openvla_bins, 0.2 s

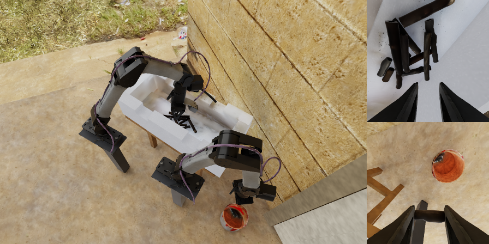R 257 332 1014, 5 45 89, 9 89 -46, 39. L -36 -34 1101, -15 75 64, 5 66 -75, 28. Camera 1401, 0 -52 -85

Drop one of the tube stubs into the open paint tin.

128 145 143 128 128 129 106 128 128 128 128 129 128 76
